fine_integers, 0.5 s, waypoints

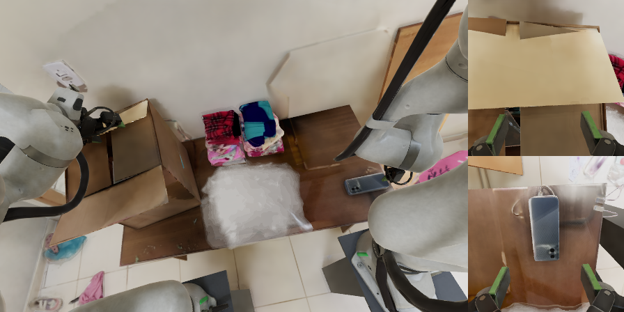R 259 -449 165, 0 0 -100, -99 11 0, 90. L 535 387 460, 45 -11 -88, 13 -97 19, 90. Camera -8 2 1003, 51 4 -86, -24 -95 -18
25854,-44924,16486,20958,-23339,10,9011,53516,38726,45955,28939,2564,6793,9036

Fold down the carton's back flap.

25871,-44937,16503,20959,-23341,23,8971,53521,38083,45798,28778,2566,6840,9039
